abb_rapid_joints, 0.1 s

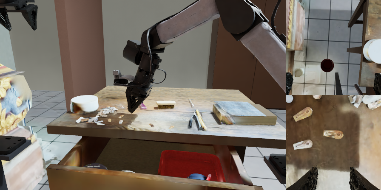R joints 57 134 109 -48 -10 -23, 257 54 40, 1 33 -94, 99 -15 -4, 39. L joints 13 78 99 -83 6 10, 282 452 313, 47 2 -88, 2 -100 -1, 94. Camera -409 -67 287, 95 12 -29, 13 -99 0
T_ROB_R: MoveAbsJ [57.1,133.7,109.0,-48.2,-9.7,-22.8], vmax, fine, tool0;
T_ROB_R: g_MoveTo 38.6;
T_ROB_L: MoveAbsJ [13.3,78.0,98.9,-83.0,5.8,10.4], vmax, fine, tool0;
T_ROB_L: g_MoveTo 94.0;

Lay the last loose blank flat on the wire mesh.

T_ROB_R: MoveAbsJ [57.8,134.0,113.4,-49.5,-8.6,-22.0], vmax, fine, tool0;
T_ROB_R: g_MoveTo 39.8;
